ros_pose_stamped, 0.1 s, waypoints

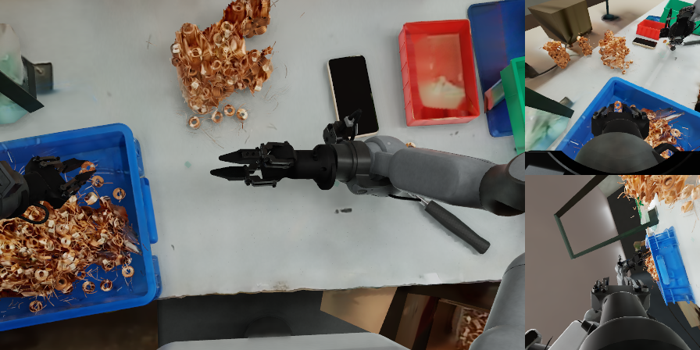R 336 66 216, -3 92 38, -31 36 -88, 49. L 365 312 89, 35 -45 -82, -79 -61 0, 22. Camera 161 8 1245, 15 -1 -99, -5 -100 0
right_pose: {position: {x: 0.3365, y: 0.0656, z: 0.2161}, orientation: {x: -0.550, y: 0.074, z: 0.138, w: 0.820}}
right_gripper: {position: 0.0488}
left_pose: {position: {x: 0.3649, y: 0.3120, z: 0.0886}, orientation: {x: 0.856, y: -0.420, z: 0.271, w: 0.132}}
left_gripper: {position: 0.0223}

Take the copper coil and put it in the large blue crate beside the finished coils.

right_pose: {position: {x: 0.3363, y: 0.0651, z: 0.2169}, orientation: {x: -0.550, y: 0.075, z: 0.137, w: 0.820}}
right_gripper: {position: 0.0492}
left_pose: {position: {x: 0.3755, y: 0.2946, z: 0.0562}, orientation: {x: 0.856, y: -0.418, z: 0.272, w: 0.133}}
left_gripper: {position: 0.0000}
